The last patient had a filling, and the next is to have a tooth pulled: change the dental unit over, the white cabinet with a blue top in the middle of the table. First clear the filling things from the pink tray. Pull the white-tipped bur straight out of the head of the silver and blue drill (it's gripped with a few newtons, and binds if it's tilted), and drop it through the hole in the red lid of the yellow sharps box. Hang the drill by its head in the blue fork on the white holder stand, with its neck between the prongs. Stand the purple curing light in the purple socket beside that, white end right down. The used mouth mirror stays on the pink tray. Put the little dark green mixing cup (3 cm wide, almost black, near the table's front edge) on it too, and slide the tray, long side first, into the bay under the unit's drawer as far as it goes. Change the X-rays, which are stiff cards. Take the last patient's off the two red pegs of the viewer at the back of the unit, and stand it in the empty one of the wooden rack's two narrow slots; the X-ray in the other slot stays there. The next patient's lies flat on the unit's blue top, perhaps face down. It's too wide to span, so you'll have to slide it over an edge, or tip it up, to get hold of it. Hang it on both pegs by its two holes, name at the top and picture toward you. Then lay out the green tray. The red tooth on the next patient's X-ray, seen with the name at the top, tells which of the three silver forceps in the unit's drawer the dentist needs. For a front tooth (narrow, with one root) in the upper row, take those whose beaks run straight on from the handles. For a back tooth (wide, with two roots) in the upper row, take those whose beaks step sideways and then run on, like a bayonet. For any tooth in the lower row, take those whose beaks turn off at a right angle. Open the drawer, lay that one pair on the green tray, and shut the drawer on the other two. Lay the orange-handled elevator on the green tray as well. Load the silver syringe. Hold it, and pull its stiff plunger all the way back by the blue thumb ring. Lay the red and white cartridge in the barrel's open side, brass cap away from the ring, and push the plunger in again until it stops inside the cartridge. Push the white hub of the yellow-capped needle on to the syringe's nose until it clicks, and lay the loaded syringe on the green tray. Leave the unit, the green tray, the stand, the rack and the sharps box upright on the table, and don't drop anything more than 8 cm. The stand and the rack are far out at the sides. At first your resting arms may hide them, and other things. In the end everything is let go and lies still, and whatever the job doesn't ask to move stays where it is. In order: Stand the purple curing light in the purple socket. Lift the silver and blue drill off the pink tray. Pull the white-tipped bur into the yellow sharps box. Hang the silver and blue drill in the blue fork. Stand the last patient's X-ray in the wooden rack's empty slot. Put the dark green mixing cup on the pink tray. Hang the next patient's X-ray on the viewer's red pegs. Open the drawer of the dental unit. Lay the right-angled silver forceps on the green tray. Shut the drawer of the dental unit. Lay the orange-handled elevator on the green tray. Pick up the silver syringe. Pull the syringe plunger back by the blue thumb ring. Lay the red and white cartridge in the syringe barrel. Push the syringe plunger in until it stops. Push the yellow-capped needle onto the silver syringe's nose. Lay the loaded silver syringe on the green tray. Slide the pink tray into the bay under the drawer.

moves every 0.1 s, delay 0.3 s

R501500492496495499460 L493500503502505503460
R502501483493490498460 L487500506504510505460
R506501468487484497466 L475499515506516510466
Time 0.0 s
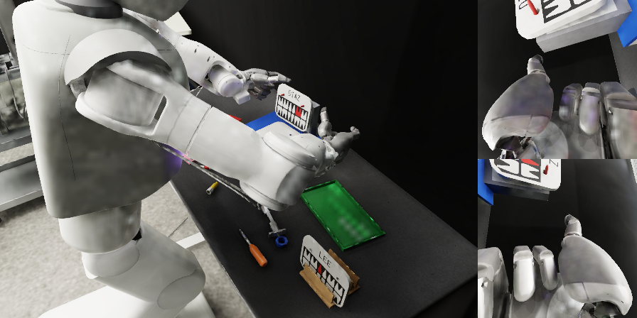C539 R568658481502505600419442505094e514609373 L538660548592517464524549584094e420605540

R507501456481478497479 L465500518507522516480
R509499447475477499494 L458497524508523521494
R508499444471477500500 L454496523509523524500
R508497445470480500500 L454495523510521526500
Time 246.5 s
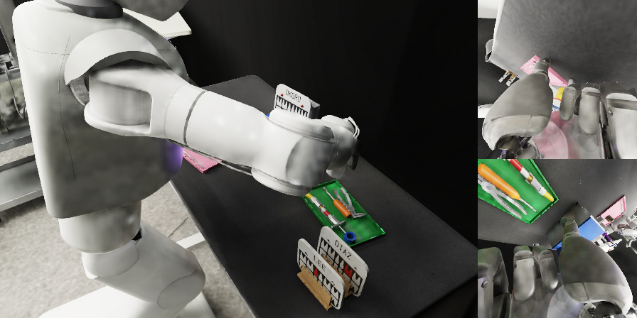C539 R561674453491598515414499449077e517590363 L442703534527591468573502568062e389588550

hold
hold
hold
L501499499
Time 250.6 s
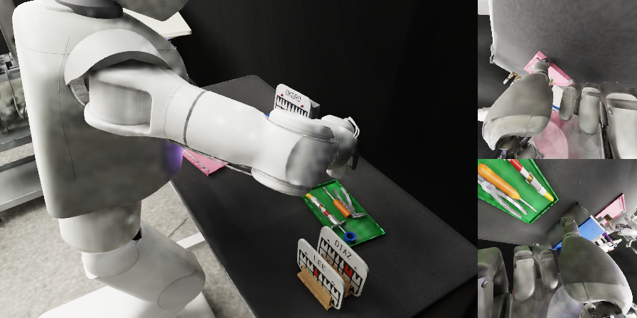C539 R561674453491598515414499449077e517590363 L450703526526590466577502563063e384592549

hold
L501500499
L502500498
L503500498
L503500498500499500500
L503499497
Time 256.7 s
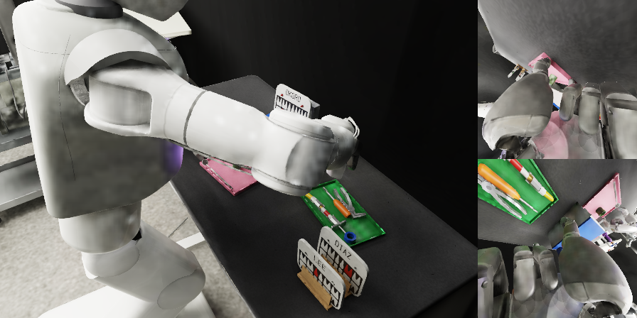C539 R561674453491598515414499449077e517590363 L473703503531585457579502562063e394605546

L505500493
L506500492
L504500495
L501500498
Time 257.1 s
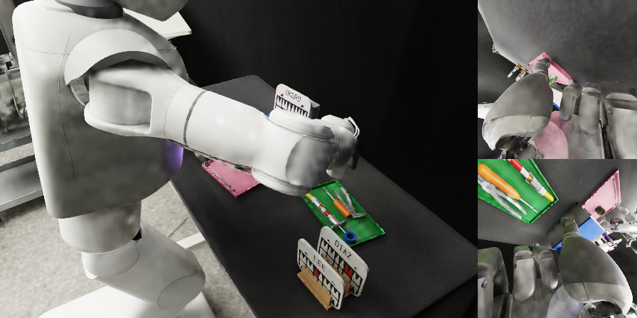C539 R561674453491598515414499449077e517590363 L474702501531585457579503562063e396606545

hold
hold
hold
L496490502500501500500
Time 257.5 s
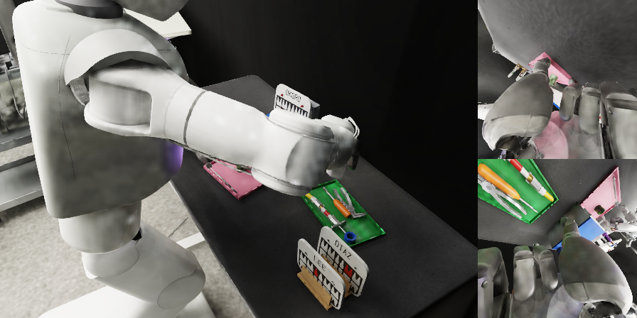C539 R561674453491598515414499449077e517590363 L476702499531585457579503562063e397606545

L492480505
L497481495505510499500
L503485482509520499500
L508491473513530499500
L511496467517537498500
L512497467518538497500
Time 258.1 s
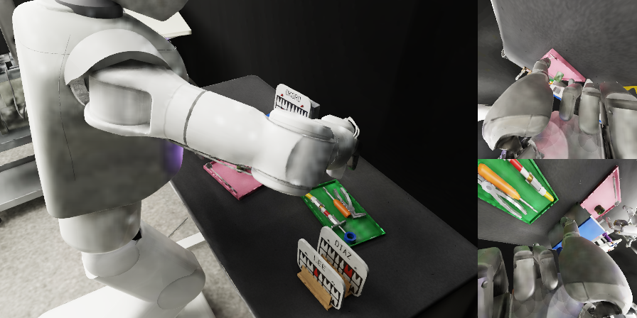C539 R561674453491598515414499449078e517590363 L474696497526587458586499552063e396602547

L512498467519538497500
L511498469520537496500
L511498470521537495500
L510498472520534495500
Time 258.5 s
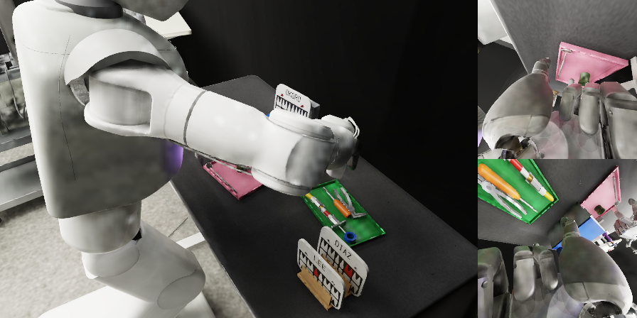C539 R561674453491598515414499449078e517590363 L478694483508596473599490497063e409599546

L508498474519532495500
L507499479516526495500
L506498482513521496500e538482477
L503499488509515497500e532481480
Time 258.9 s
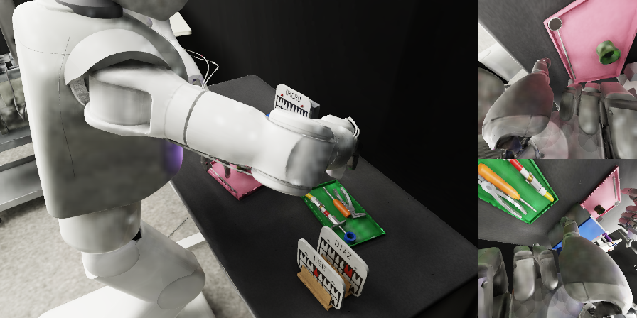C539 R561674453491598515414499449078e517590363 L482694471508600500582494443063e428595540

L504498491506510497500
L502499496503505499500
hold
hold
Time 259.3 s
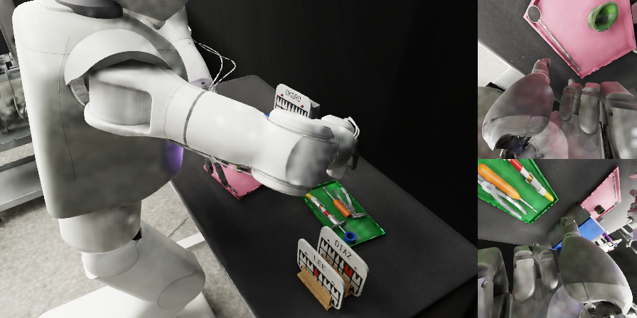C539 R561674453491598515414499449078e517590363 L483694464515598514563502422063e442589533

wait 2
L500504500
L500508500
L500509500
L501509501e512495489
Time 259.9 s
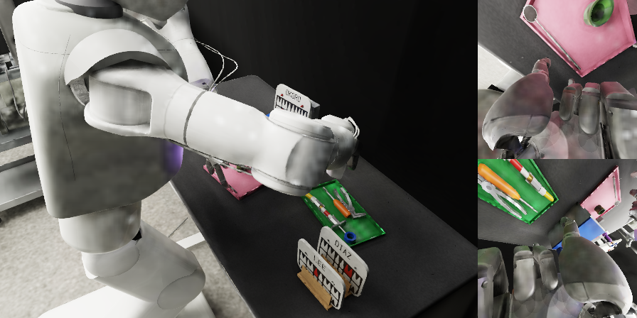C539 R561674453491598515414499449078e517590363 L484694464516597516561503421063e444588531

L500508500e514492488
L502506499
L500508499
L500507499
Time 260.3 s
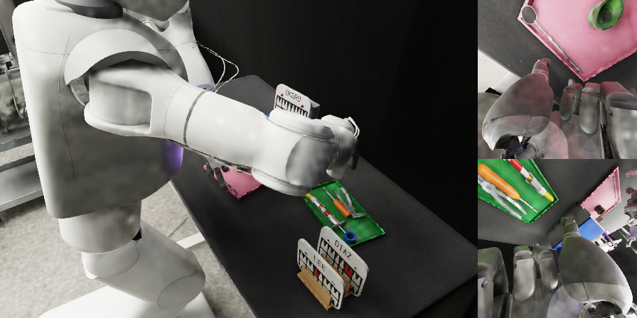C539 R561674453491598515414499449078e517590363 L483698465515598516561503421063e446589529

L502504501e508496492
L503502502e509493491
L506500502
L506500504501500499500
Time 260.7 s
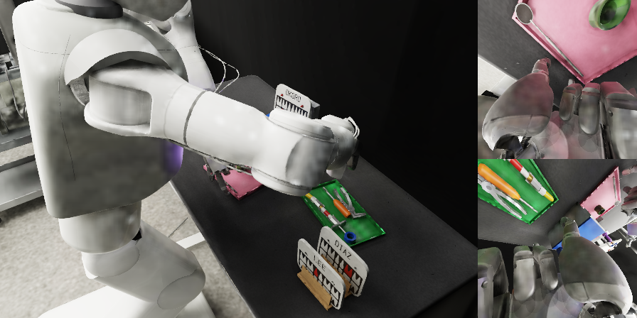C539 R561674453491598515414499449078e517590363 L484701464516597516561503421063e448589527

L507500505502500497500
L508499506503500496500
L507499505503500496500e506493493
L507499505503500496500e507493492
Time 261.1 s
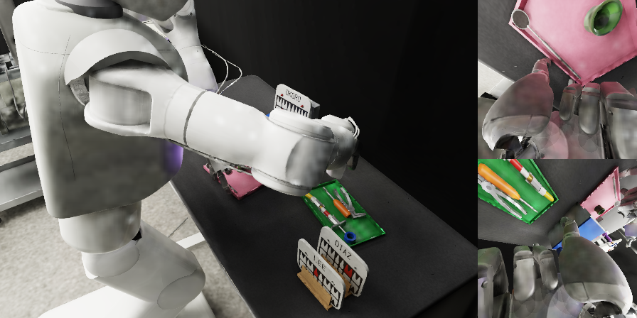C539 R561674453491598515414499449078e517590363 L486701466517597517561503420063e450587524

L507499504503500496500
L507499505503500496500
L507499505503500496500
L507499506503500495500
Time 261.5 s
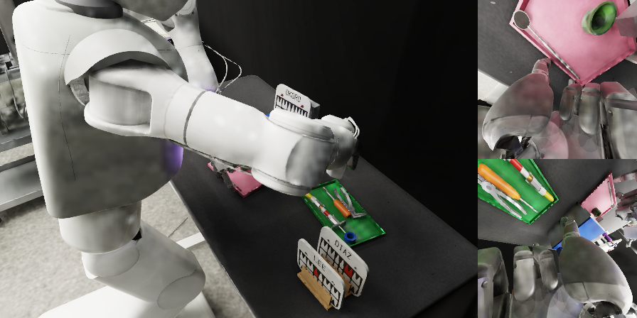C539 R561674453491598515414499449078e517590363 L489701468523595521561503421063e452585523

L507500505503500495500
L507500505503500496500e505496493
L507499505503501496500e505495493
L507498504503501496500
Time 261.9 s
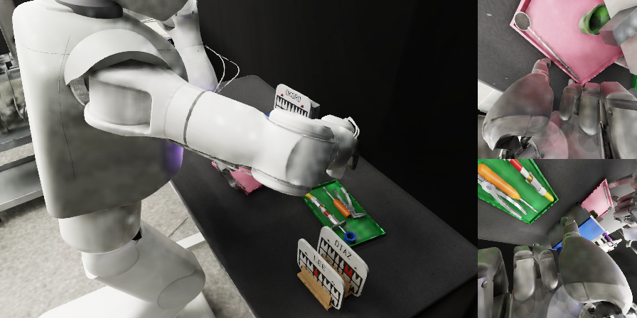C539 R561674453491598515414499449078e517590363 L492701471529592525561503421063e452585522

L507499505503500496500
L508500506503500495500
L507500506503500496500
L507499505503500496500
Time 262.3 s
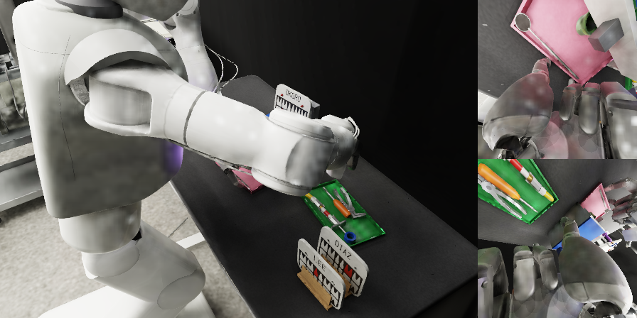C539 R561674453491598515414499449078e517590363 L495700473535589529561503421063e454584520

L508499505503500495500
L507500505503500496500
L506500505503500496500
L507499506503500496500
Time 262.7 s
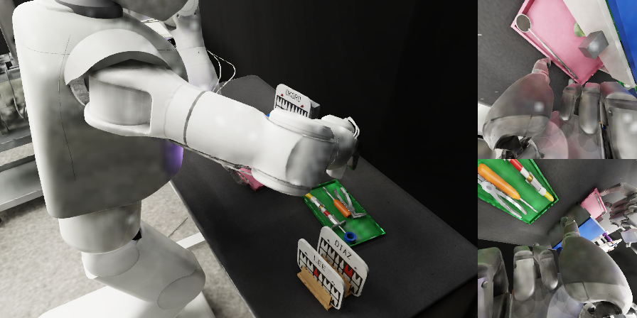C539 R561674453491598515414499449078e517590363 L498700475540585533561502421063e454584519

L507499505503500496500
L507499505503500496500
L507500505503500496500
L506500505503500496500
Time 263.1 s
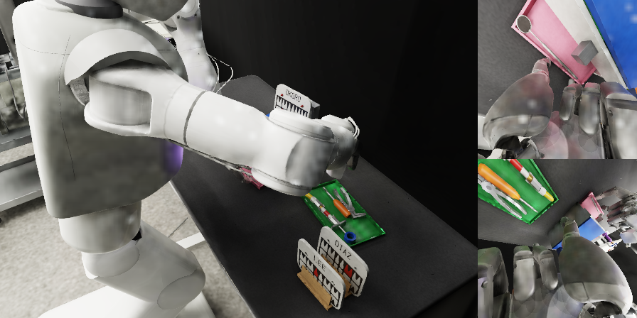C539 R561674453491598515414499449078e517590363 L501700477545581537561502421063e454585519

L503500503
hold
hold
hold
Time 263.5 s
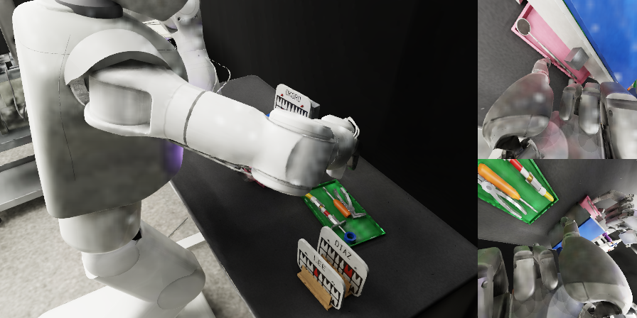C539 R561674453491598515414499449078e517590363 L504700479550577540561502421063e455585518

hold
L497501498501500499500
L494500496502500498500
L493501495
L495503496501501498500
L498502498
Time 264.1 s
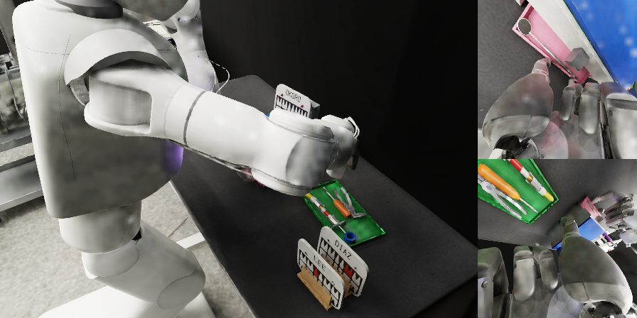C539 R561674453491598515414499449078e517590363 L503700479551576541561502421063e455586518

L500501500501500498500
L501501500e497505503
Le497504504
hold
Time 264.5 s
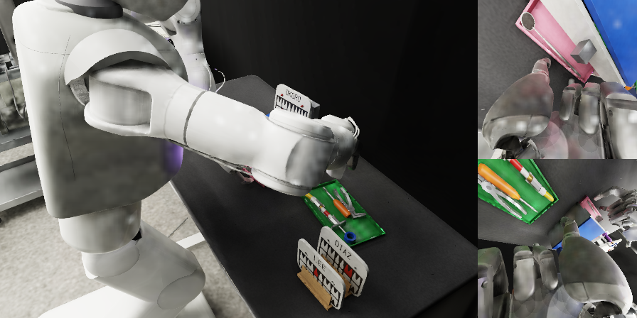C539 R561674453491598515414499449078e517590363 L502701478553574542561502421063e455587517

hold
hold
L501500501
L502500502
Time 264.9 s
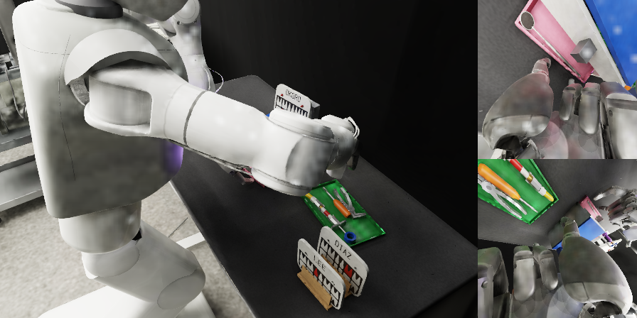C539 R561674453491598515414499449078e517590363 L502701478553573542561502421063e455588518

L502500502
L503499502
L502499502
L502500502
L502500502
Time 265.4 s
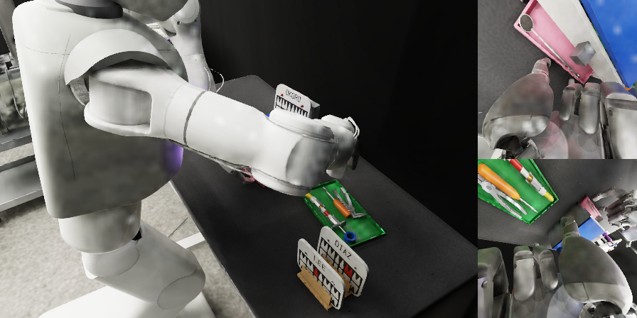C539 R561674453491598515414499449078e517590363 L502701478553573543561502421063e454588518

L502500502
L503500502
L503500502
L502500501
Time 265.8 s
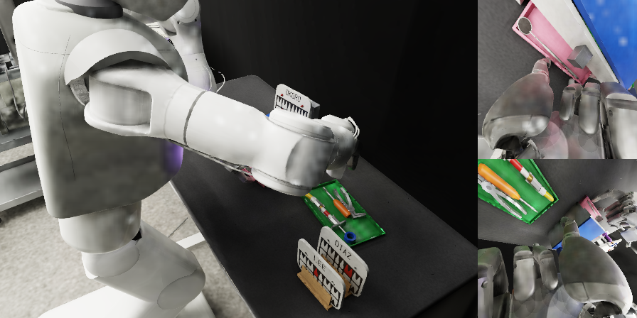C539 R561674453491598515414499449078e517590363 L503701479553573543561502421063e454588518

L501500501
L502500501
L502500502
L502500502
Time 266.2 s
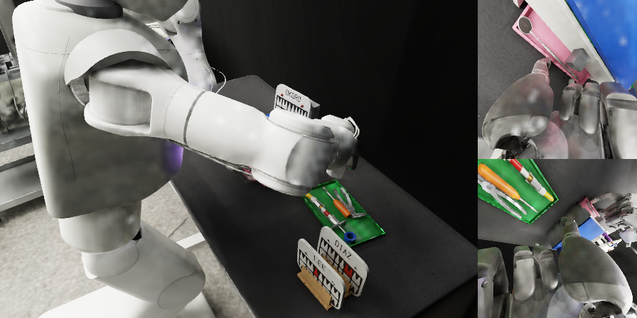C539 R561674453491598515414499449078e517590363 L504701480553573543561502421063e454588518

L502500501
L502500501
L501500501
L501499501
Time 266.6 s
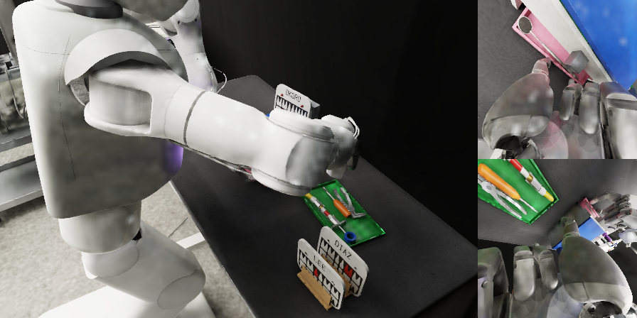C539 R561674453491598515414499449078e517590363 L505701480553573543561502421063e454587518

L502499501
L502500501
hold
hold
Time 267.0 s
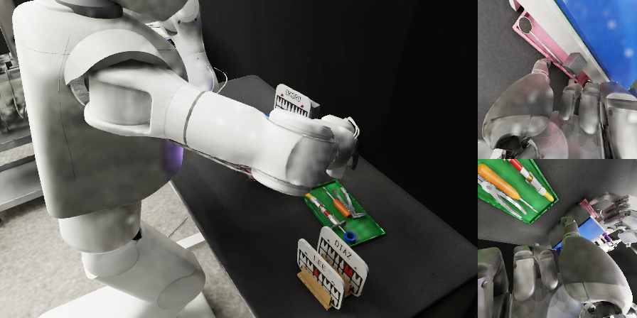C539 R561674453491598515414499449078e517590363 L505700481553573543561502421063e454587518

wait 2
L501500502
L502500502
L503499502
L500500500
hold
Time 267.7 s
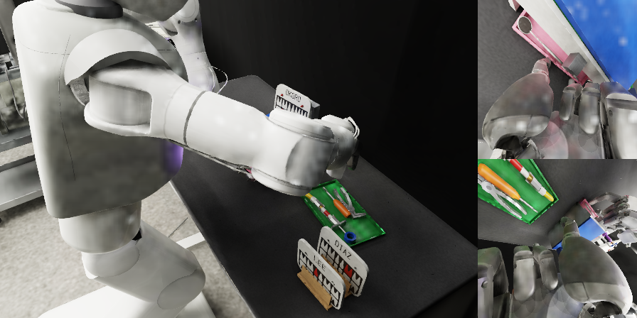C539 R561674453491598515414499449078e517590363 L506701481553573542561502421063e454587518

hold
hold
hold
L494495496498499502500
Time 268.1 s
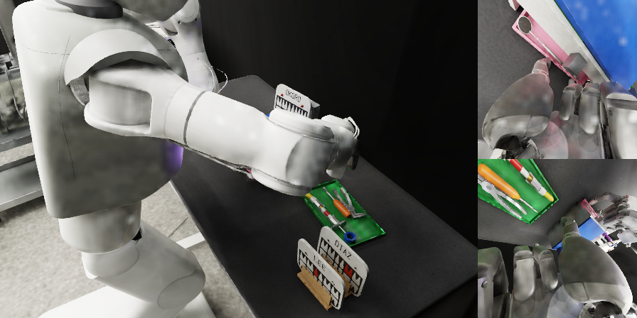C539 R561674453491598515414499449078e517590363 L506701481553573542561502421063e454587519

L486491491496498504500
L484481497489491510516
L486471504483485515516
L485467509481482516508
L480467510480479517500
L482471510481481515500
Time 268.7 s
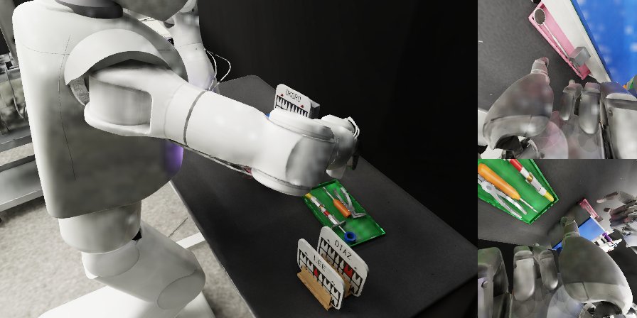C539 R561674453491598515414499449078e517590363 L500694479540584537568499427074e451582524

L486476509483485511500
L490483506488490507500
L493488504491493505500
L496494501495496503500
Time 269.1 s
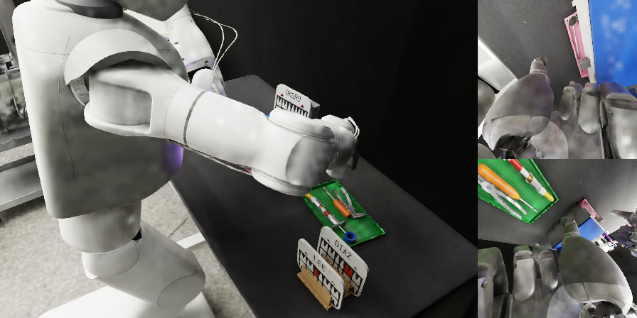C539 R561674453491598515414499449078e517590363 L492681482510598518586500449078e439573536

hold
hold
hold
hold
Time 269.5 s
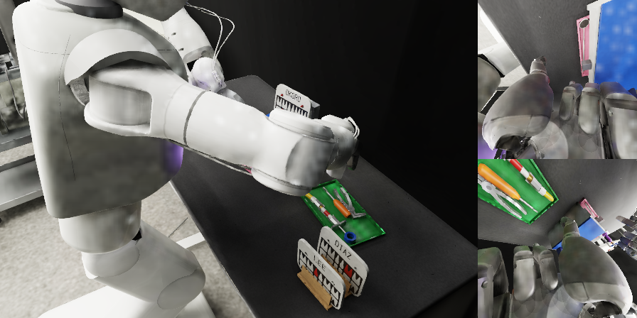C539 R561674453491598515414499449078e517590363 L490677484503600508590501457078e433571540

hold
hold
hold
hold
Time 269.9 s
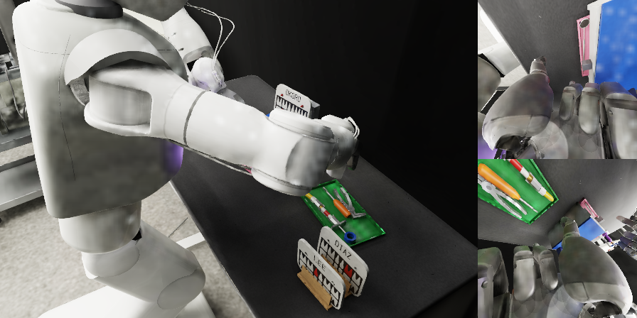C539 R561674453491598515414499449078e517590363 L490677484503600508590501457078e433571540

hold
hold
hold
hold
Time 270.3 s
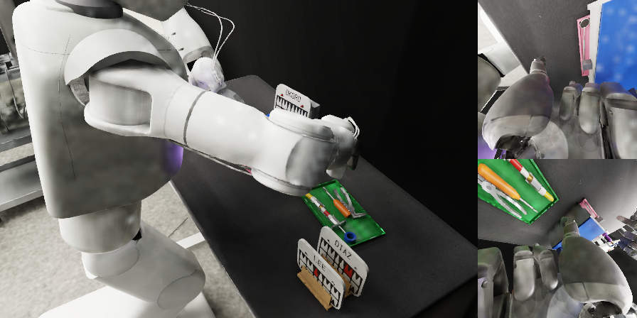C539 R561674453491598515414499449078e517590363 L490677484503600508590501457078e433571540

hold
hold
hold
hold
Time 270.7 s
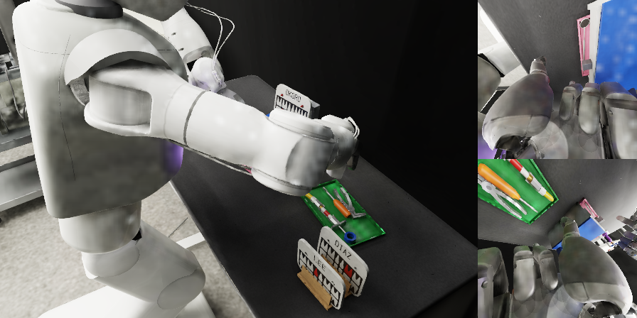C539 R561674453491598515414499449078e517590363 L490677484503600508590501457078e433571540

done
